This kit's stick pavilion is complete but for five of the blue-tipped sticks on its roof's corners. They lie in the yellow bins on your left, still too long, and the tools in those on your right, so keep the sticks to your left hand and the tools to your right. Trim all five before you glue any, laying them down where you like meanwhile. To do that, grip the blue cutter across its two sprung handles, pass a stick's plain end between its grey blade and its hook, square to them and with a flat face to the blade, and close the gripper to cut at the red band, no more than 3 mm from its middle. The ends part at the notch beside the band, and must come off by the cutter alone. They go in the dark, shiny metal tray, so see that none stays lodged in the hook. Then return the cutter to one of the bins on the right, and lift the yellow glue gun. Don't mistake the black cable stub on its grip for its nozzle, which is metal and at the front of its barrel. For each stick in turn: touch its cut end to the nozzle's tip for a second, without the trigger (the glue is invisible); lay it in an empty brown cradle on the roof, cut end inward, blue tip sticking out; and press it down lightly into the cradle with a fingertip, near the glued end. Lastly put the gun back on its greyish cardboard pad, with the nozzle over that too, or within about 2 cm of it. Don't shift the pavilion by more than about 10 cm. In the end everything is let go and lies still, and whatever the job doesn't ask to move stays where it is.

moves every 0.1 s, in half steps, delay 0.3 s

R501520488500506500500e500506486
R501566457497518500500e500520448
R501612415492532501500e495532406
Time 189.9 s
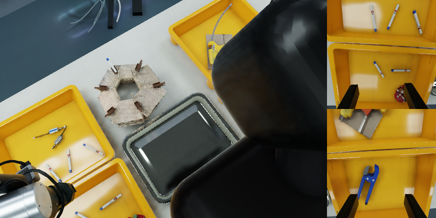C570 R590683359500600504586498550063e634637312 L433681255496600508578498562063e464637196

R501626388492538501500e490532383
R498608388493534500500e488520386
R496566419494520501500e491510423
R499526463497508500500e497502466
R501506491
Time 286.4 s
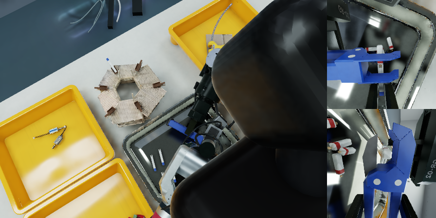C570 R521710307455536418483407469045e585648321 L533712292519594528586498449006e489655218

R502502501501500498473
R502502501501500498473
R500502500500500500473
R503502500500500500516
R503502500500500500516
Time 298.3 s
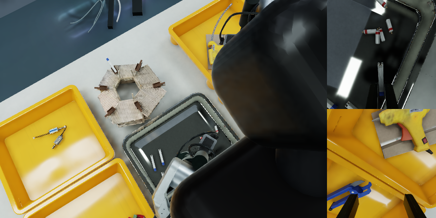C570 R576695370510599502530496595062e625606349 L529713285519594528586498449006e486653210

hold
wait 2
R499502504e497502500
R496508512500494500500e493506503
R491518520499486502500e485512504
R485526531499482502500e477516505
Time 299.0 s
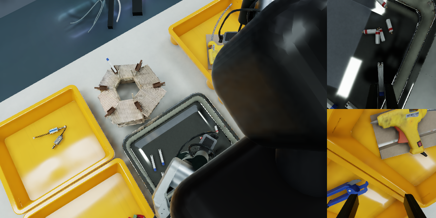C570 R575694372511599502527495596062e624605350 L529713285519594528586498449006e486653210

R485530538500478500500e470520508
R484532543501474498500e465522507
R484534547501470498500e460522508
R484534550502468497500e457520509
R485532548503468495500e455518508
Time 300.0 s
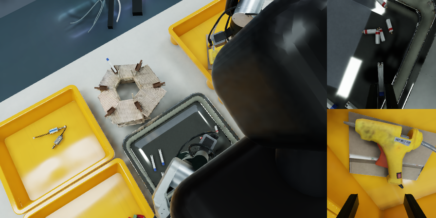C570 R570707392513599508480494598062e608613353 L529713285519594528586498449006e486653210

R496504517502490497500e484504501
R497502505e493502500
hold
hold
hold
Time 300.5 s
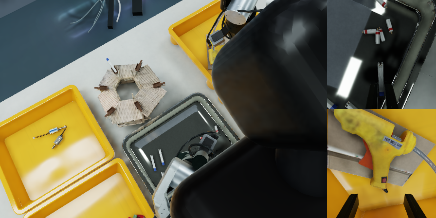C570 R569710399515598513464494593062e601615353 L529713285519594528586498449006e486653210

hold
R500514497500498500490
R501524496500496500490
R503520495500498500493
R504518498
R503522500
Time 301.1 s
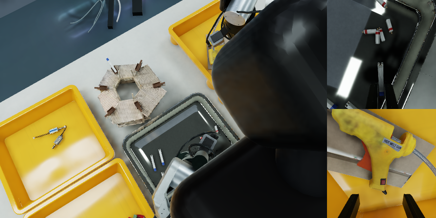C570 R569711399515598513463493592057e600616353 L529713285519594528586498449006e486653210

R502526497
R502524497
R502516497
R504510498e490496503
R503510500e489494505
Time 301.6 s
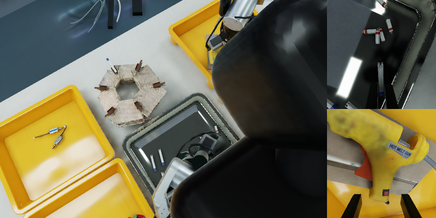C570 R569716399515598514462493592053e598619352 L529713285519594528586498449006e486653210

R502504504500500500460
R499500502500500500460
R498500499500500500461
R498500499500500500470
R498500499500500500470
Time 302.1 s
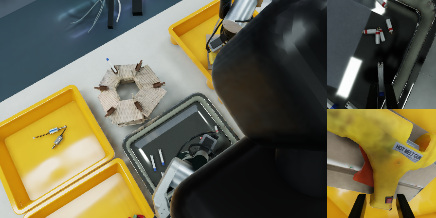C570 R569719399515598514462493592035e597619352 L529713285519594528586498449006e486653210

R498500499500500500470
R498488499
R498476499
R502468504
R502468504
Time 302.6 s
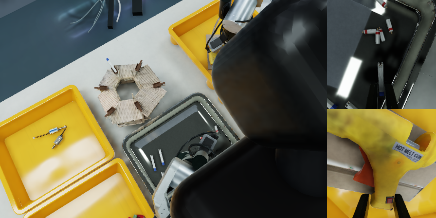C570 R569718398515598513462493592030e597618352 L529713285519594528586498449006e486653210

R499468504
R498480503
R498492503
hold
hold
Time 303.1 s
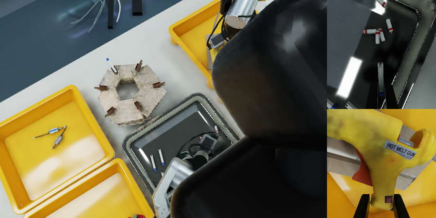C570 R569712398515598513462493592029e600614354 L529713285519594528586498449006e486653210

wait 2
Re503500500
R498498499504496505490e517500497
R496500495509490509490e536500494
R493496490512488511490e549500490
R482484487517484517490e558498487
R473468486521480522490e566494483
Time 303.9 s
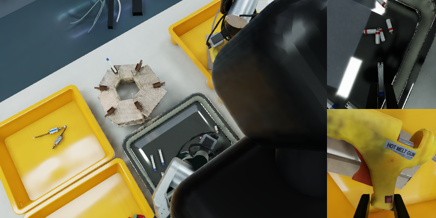C570 R568711398512598516460490591029e603614353 L529713285519594528586498449006e486653210

R466454483523478523490e567488481
R458440480523476526490e563484481
R454432475523476526490e558480480
R455428470520478524490e550478481
R457432467517478522490e540480484
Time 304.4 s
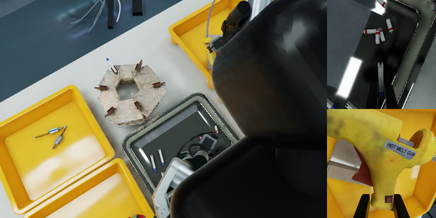C570 R561703395490594534450466579029e618612350 L529713285519594528586498449006e486653210

R468446472515484518490e531482488
R482468480507490510490e517490493
R494488491502496504490e507496497
hold
hold
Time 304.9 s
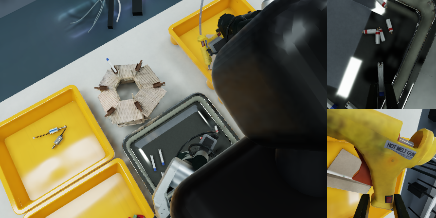C570 R550687389466583544446444563029e629607346 L529713285519594528586498449006e486653210

hold
hold
R494508488497498500490e500508497
R474528457489494509490e500532486
R450552415478492521490e503562468
R437564385470496532490e506586446
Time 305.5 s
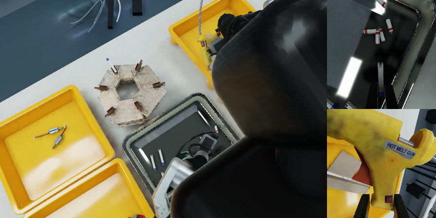C570 R550686388465582544446443562029e630608345 L529713285519594528586498449006e486653210

R431560368467500540490e509600421
R437548367466508545490e512602396
R450532384468518546490e513594374
R467518411473526545490e512578359
R488510440478534541490e506560353
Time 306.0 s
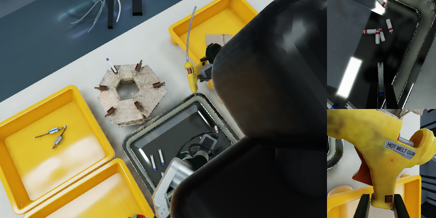C570 R535698362442578525458445572029e631625332 L529713285519594528586498449006e486653210

R511508464482538532490e500540358
R524506483488538524490e496522377
R526504494493532517490e494510405
R521504498497520508490e494504442
R510502500498508503490e497500476
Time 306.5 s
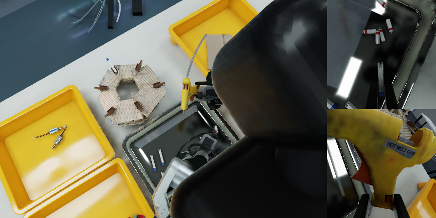C570 R530702344424558529498452588029e633642299 L529713285519594528586498449006e486653210

hold
hold
hold
hold
hold
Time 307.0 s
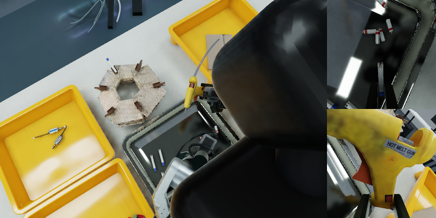C570 R533702344424554537510455588029e632643287 L529713285519594528586498449006e485653210

hold
L500500503498498499495e495500507
L500496510495494497495e485502521
L499488519493492493495e470502542
L496482527491488491495e457498560
L490476532487484494495e449492576
L486472534483484496495e447486590
L479466534483482500495e446476594
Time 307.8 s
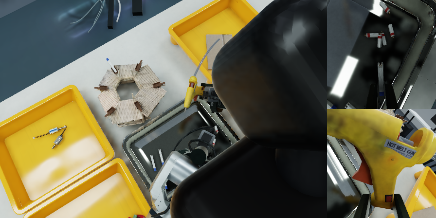C570 R533702344424554537511455589029e632643287 L529711287521594525589492454006e482653217

L471462531483480503495e447466592
L468462529484480506495e450460587
L465462525484480508495e459456579
L467464519487484508495e467458567
L472472515490488507495e475466549
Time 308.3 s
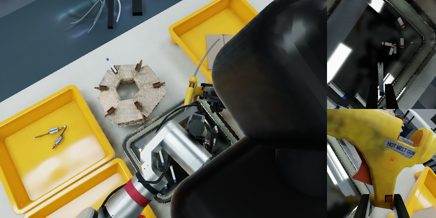C570 R533702344424554537511455589029e632643287 L525703294521597514595484474006e469648238

L481484509494492505495e488478531
L492494504e495490514
hold
hold
hold
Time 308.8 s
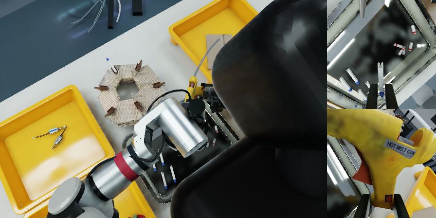C570 R533702344424554537511455589029e632643287 L519696298515599507598486486006e462640251

hold
L502496504498496503495e501494516
L507484515494490505495e503476548
L510470527492484511495e505456579
L504464532492480519495e510440593
L501464530495482518495e513438582
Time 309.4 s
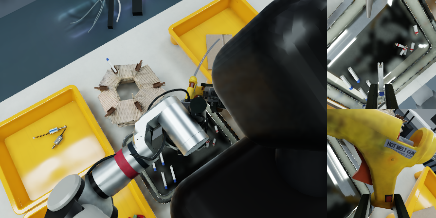C570 R533702344424554537511455589029e632643287 L519695298513599505599488490006e462638254

L497474522498488513495e511454554
L497488510498496506495e505480523
hold
hold
hold
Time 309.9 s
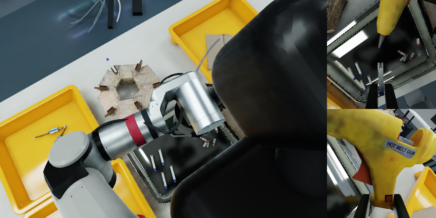C570 R533702344424554537511455589029e632643287 L519688304500600500600500505006e464626271

hold
L501500506
L500500510
L499500512
L500498510e493472517
L500498510e492468519
